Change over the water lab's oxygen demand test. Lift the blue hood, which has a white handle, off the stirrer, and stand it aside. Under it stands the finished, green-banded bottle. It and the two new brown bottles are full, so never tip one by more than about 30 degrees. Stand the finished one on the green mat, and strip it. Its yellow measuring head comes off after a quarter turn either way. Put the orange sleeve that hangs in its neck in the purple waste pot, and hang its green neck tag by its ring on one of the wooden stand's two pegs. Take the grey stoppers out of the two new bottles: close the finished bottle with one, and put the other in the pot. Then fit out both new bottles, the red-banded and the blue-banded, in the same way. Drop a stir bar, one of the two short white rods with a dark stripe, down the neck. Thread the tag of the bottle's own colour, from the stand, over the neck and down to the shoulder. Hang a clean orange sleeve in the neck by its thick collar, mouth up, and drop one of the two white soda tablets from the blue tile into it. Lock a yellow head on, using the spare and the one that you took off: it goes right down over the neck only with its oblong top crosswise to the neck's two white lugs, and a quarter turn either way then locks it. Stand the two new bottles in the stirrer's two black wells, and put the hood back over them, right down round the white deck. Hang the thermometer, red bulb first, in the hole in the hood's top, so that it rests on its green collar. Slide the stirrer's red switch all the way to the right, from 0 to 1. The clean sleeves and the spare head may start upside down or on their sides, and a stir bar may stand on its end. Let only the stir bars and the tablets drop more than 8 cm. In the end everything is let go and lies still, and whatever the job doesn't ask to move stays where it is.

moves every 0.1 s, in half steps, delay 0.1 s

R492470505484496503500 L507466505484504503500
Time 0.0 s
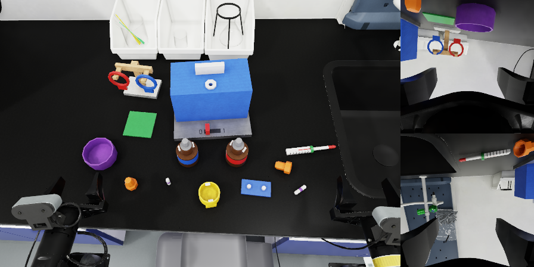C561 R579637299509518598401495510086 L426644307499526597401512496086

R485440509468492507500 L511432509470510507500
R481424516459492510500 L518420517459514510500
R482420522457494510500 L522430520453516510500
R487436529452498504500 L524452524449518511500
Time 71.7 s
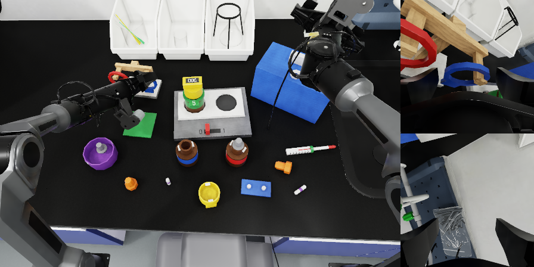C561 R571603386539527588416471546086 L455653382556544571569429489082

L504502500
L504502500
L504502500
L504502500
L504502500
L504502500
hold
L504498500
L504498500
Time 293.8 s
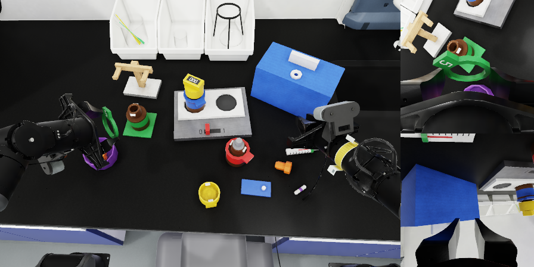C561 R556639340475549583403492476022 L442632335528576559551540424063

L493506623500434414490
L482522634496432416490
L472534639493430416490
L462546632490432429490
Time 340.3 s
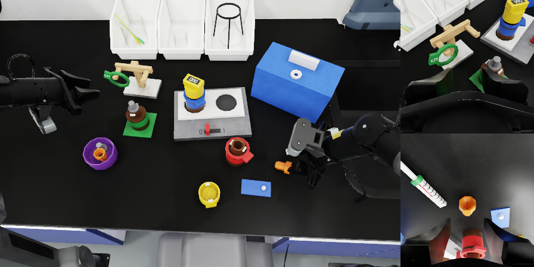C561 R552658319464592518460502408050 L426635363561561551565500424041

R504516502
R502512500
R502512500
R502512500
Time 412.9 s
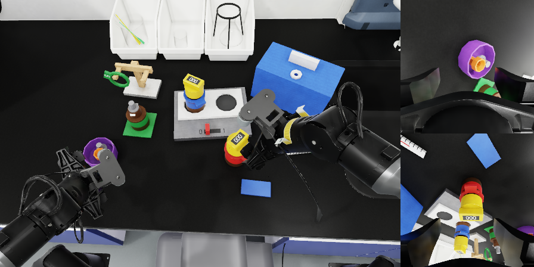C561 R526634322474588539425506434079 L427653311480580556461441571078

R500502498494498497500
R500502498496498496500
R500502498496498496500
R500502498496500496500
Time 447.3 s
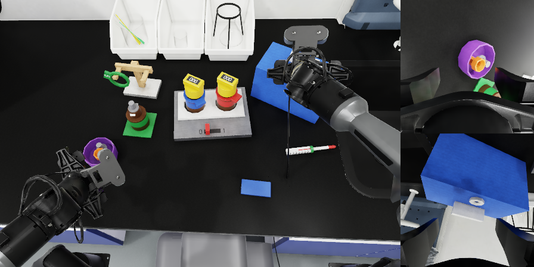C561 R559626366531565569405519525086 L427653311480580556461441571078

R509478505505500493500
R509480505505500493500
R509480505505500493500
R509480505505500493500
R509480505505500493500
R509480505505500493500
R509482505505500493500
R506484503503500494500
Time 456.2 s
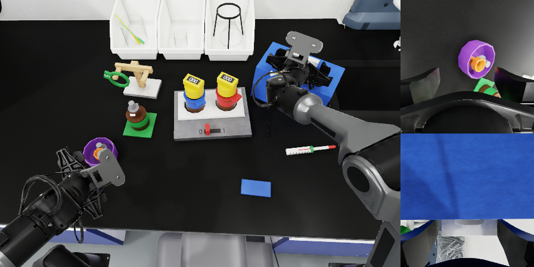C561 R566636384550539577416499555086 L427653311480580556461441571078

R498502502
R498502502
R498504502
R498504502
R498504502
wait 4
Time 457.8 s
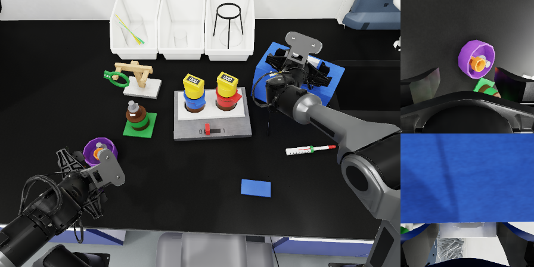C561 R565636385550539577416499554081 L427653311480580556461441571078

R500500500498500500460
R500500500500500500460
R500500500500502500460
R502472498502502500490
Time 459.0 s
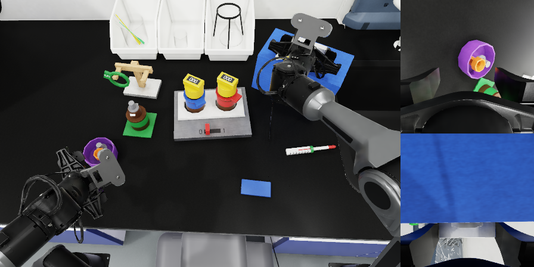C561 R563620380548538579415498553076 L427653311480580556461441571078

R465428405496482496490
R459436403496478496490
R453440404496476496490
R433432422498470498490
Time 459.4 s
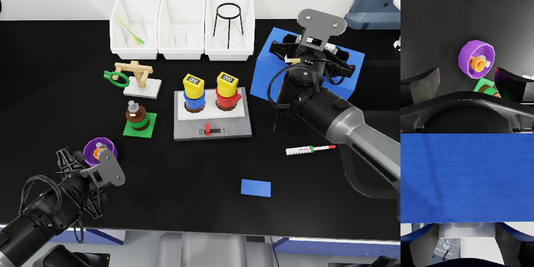C561 R559606364541538583411498546076 L427653311480580556461441571078

R414422441500466498490
R404438478500466496490
R398456509502468496490
R398472527500470496490
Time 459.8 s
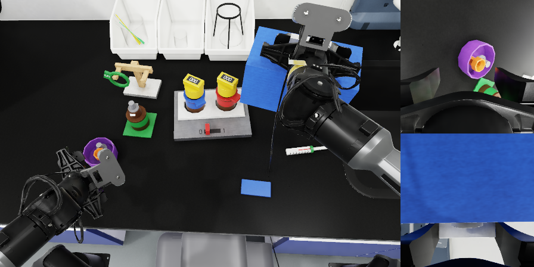C561 R548593355530538587406497534076 L427653311480580556461441571078

R416490530500474496490
R415494534500474496490
R407490538502472498490
R391482544504468500490
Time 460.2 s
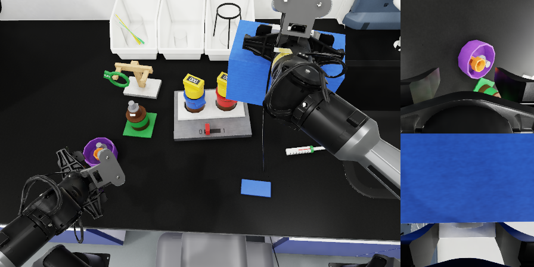C561 R539589358524538589404498527076 L427653311480580556461441571078

R409488534504472500490
R407490534506470499490
R401488539506470501490
R393486544508468501490
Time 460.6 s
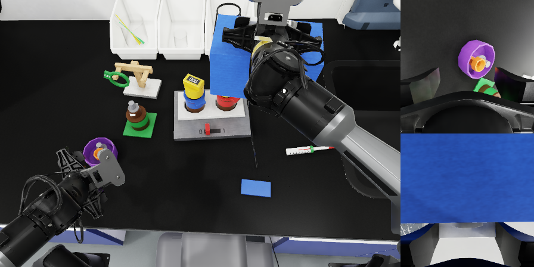C561 R529588363517539591402498519076 L427653311480580556461441571078

R385488542508466503490
R383490543508466503490
R387490538510466503490
R387494536510466505490
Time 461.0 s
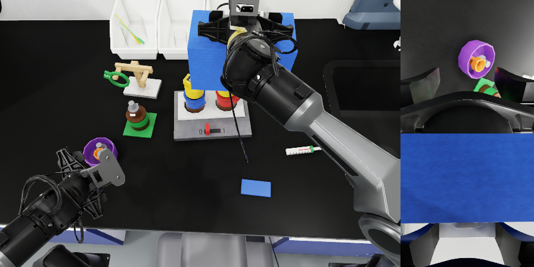C561 R516589369508538592401498510076 L427653311480580556461441571078

R385496534510466505490
R402492527511470507490
R415504520510472505490
R425514517510476505490
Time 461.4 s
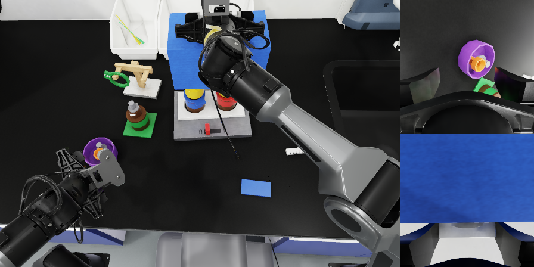C561 R505593375501539592400498501076 L427653311480580556461441571078

R445528509511480507490
R460542502509484507490
R470550499507486507490
R474548498505488506490
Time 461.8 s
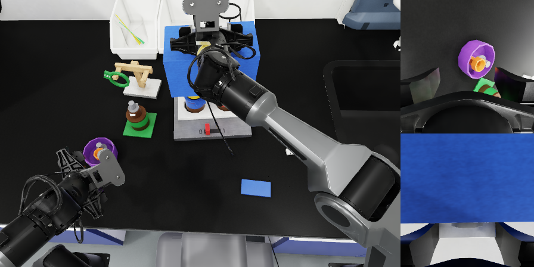C561 R501604377499539592400500499076 L427653311480580556461441571078

R474544498505488506490
R476544498505490506490
R474530498505488506490
R478530498503490506490
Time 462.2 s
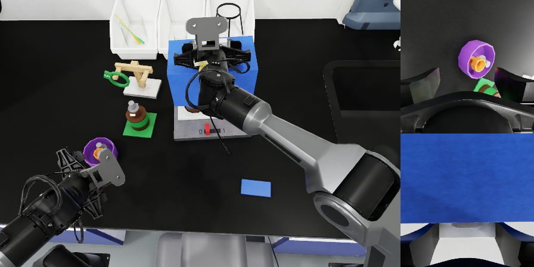C561 R502614378500539592400500500076 L427653311480580556461441571078

R480526496502490504490
R484526495502492504490
R484524495502492504490
R484512495502492504490
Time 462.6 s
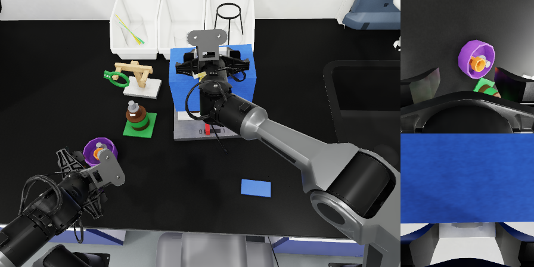C561 R502621378500539592400500500076 L427653311480580556461441571078

R486508495500494504490
R488506495500494504490
R490508495500494504490
R490508495
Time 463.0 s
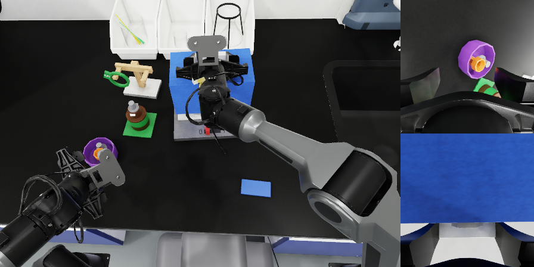C561 R502624378500539592400500500076 L427653311480580556461441571078

R490508495500496502490
R492508497
R491502495
R491498495
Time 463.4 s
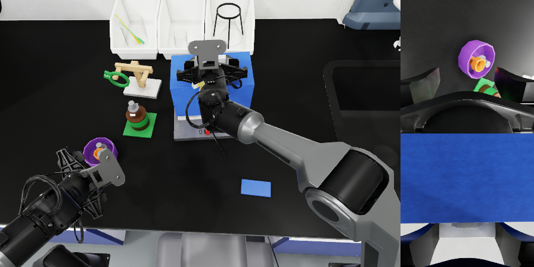C561 R502627378500539592400500500076 L427653311480580556461441571078

R491492495
R491490495502496504490
R491490495
R491492495
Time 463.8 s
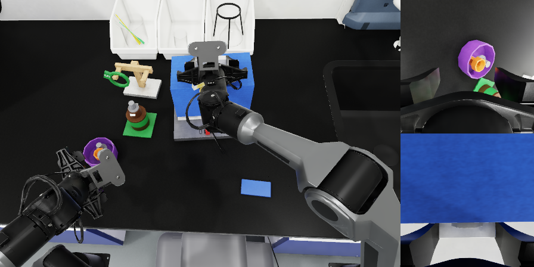C561 R502627378500539592400500500076 L427653311480580556461441571078

R489492493
R489492493
R491492493
R489492493
R491492493
R489490493
R489490493
R489490493
R491490493
R491490493
R491490495
R491488495
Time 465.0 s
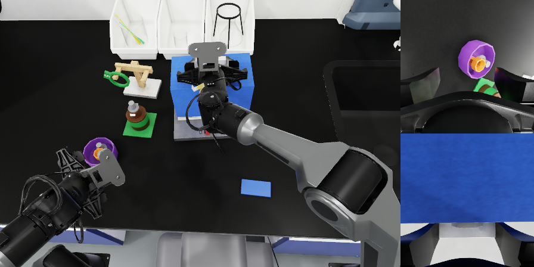C561 R502628378500538592400500500076 L427653311480580556461441571078

R491488495
R489494491500494504490
R485500487498492504490
R489508491498494504490
R495506494
R500504498
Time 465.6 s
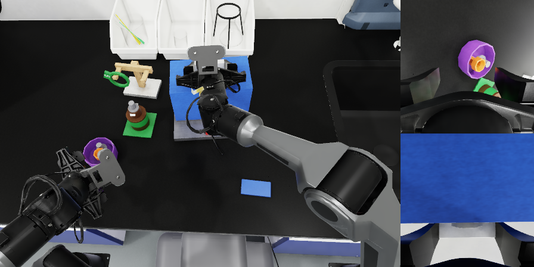C561 R501630377498540592400499498076 L427653311480580556461441571078

R502504500
R504506502
R506508503498500500490
R506512503
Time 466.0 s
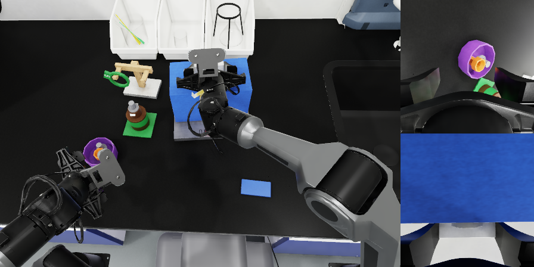C561 R500631377497539592400499497076 L427653311480580556461441571078

R506510503
R504508502
R504506502
R504506502
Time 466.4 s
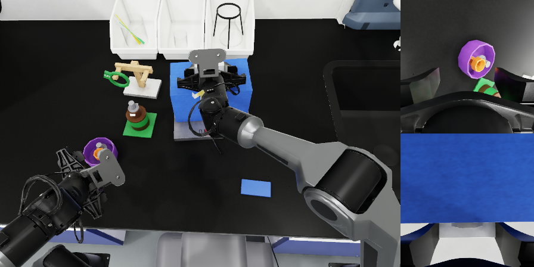C561 R501632377497540592400498497076 L427653311480580556461441571078

R504506502
R504506502
R504506502
R504504502
R504504502
R504504500
R504504500
R504504500
R502504500
R502504500
R502504500498502500514 L500500500500500500460
R502504500498502502511 L500500500500500500460
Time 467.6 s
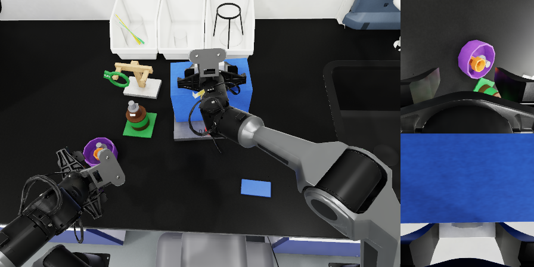C561 R501632377497540592400499497076 L427653311480580556461441571071

R502504500498502502510 L500500500500500500473
L500500500500500500492
hold
hold
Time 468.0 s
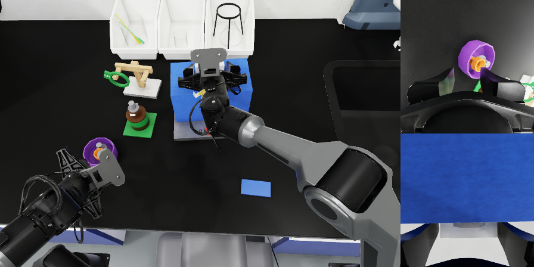C561 R501632378497540592400498497086 L427653311480580556461441571037

hold
hold
L530500493493500489500
L561498488484500477500
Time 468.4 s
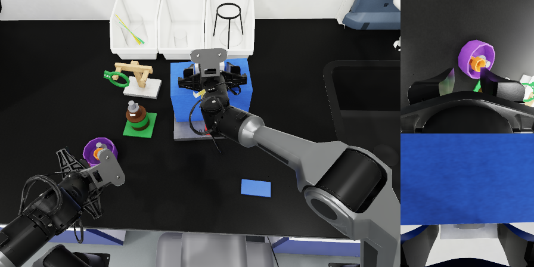C561 R501633377497540591400498498086 L427652311480580556461441571037

R501480488 L609500488473506468500
R500460476 L644504491467514463500
R503444466 L660516498465518467500
R506434459 L663524503465520471500
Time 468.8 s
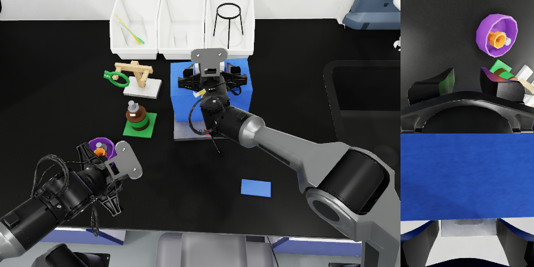C561 R501631376497541591400497498086 L444652311495589545456458579037

R538432454502502500500 L658532520470520479500
R570434454502506500500 L652536535474520484500
R605448466502512502500 L605522525485514489500
R629460484502516504500 L557506511493506491500
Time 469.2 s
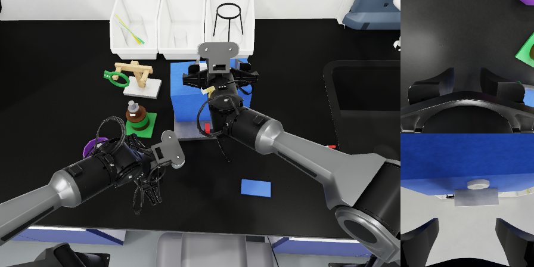C561 R508620369498541591400495500086 L467659315505596528463476589037

R646480513503524506500 L524492496497502492500
R648490535503526508500 L516488495499500492500
R640488556507528505500 L513488493501500492500
R632484566508528503500 L511488493501500492500
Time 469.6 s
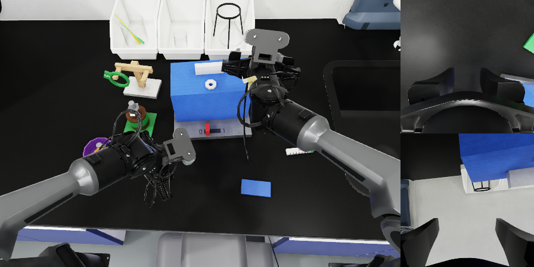C561 R532616371511540591402491516086 L471661316506596526464478591037

R626474563512530499500 L511488493499500492500
R622466559512530497500 L509488493499500492500
R607468549510526495500 L509488493501500492500
R594470540510522495500 L509488493501498492500
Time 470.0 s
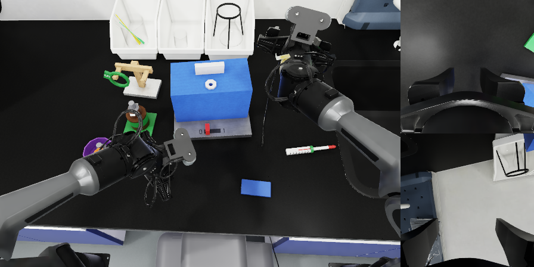C561 R554611380527535590406487533086 L471661316506596526465478591037

R575474529507518493500 L509488493501498492500
R563478527505514493500 L509488493501498492500
R552480519506512495500 L509488493501498492500
R545482514506510495500 L509488493501498492500
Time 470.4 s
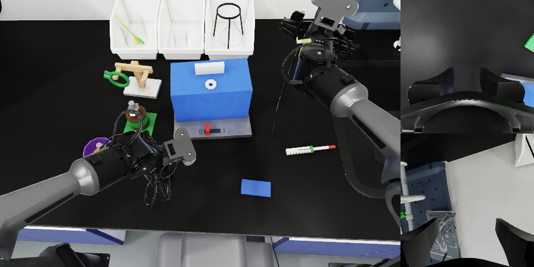C561 R567606384537531588411485543086 L471661316506596526465478591037

R527490510503506494500 L509488493501498492500
R513494509501502494500 L509488493499498492500
R503498508 L509488493499498492500
R501500508 L507488493501498492500
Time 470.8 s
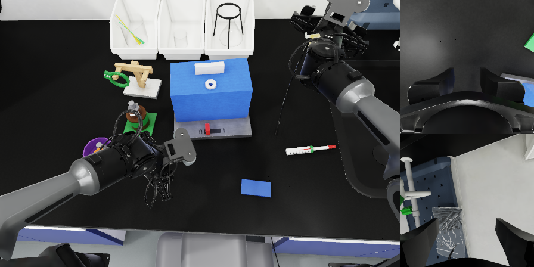C561 R571604385540529587412485546086 L471661316506597526464478591037

R501500508 L508488495501500492500
R501500508 L508488495501500494500
R501500508 L508488495501500494500
R501500508 L508488495501500494500
R499500508 L508488495501498494500
R499500506 L506488495501500494500
R498500504 L506488495501498494500
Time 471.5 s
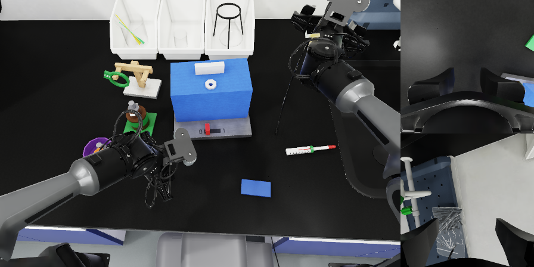C561 R571604385541529587412485546086 L471661316506597525464478591037

R498500504 L506488495501500494500
R498500504 L506488495501500494500
R498500504 L506488495501500494500
R498500504 L506488495501500494500
R498500504 L506488495501500494500
L506492495
L504496496
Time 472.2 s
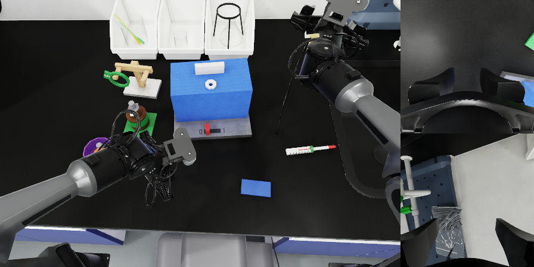C561 R571605386541529587412486546086 L472660316508596526464478591037

hold
hold
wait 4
L514494499495502490500
L526488498488506483500
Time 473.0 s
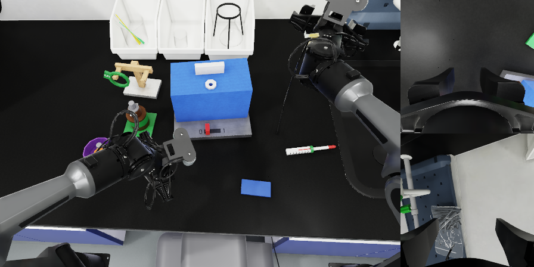C561 R571604386541528587412487545086 L472659315509596526464479591037

L569504512486502475500
L609522530485498471500
L637528546488496473500
L647520555492498473500
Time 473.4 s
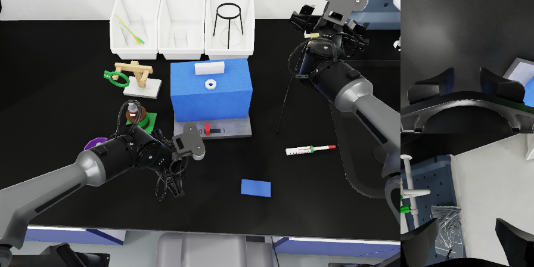C561 R571604386541528587412487545086 L483661317521596518463491593037

L648508559496502478500
L646502559496504482500
L598496539499502488500
L550492518499500494500
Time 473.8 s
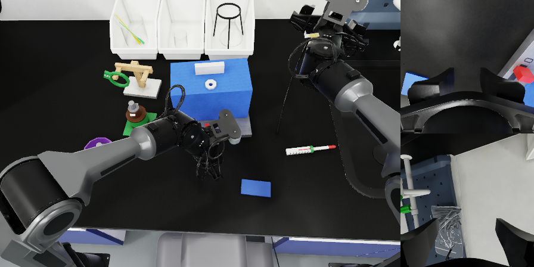C561 R571604386541528587412487545086 L506665326530594515464497593037

L514486503
L508482501
L506482501
L506482501
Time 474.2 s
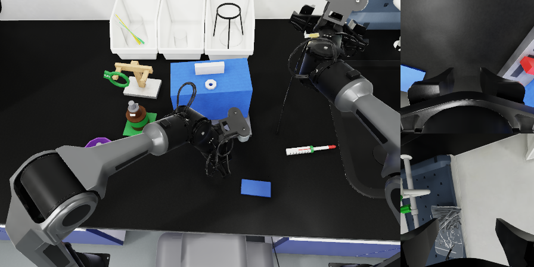C561 R571604386541528587412487545086 L509666327530594514465498594037

L504482502
L504482502
L504482502
L504482502
L504482502
L504482504
L504484502
L504488502
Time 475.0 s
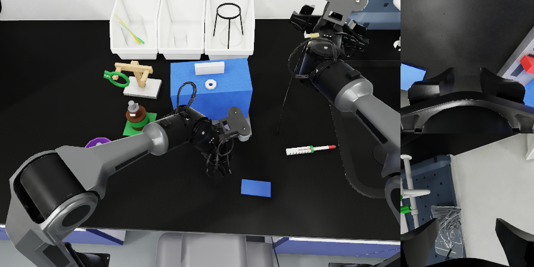C561 R571604386541528587412487545086 L509666327530594514464498593037

L502490502
L502490502
L502490502
L502490502
L502492502
L502492502
L502496500
